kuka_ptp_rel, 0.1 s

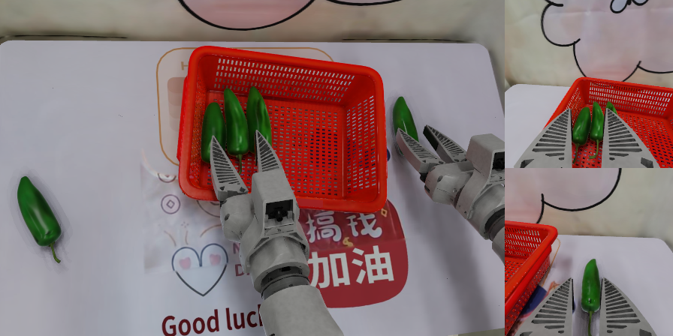R joints -89 -13 16 -128 12 -61 8, 526 -351 61, 77 0 -64, 0 -100 -1, 48. L joints 85 -5 36 -126 -9 50 44, 525 -2 139, 87 1 -50, 2 -100 1, 57. Camera 328 129 799, 23 -21 -95, -17 -97 18

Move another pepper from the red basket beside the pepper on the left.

R: GRIP(49.3)
L: PTP_REL {A1 -1.19, A2 -0.77, A3 0.52, A4 1.39, A5 -0.82, A6 0.15, A7 0.78}
L: GRIP(58.1)
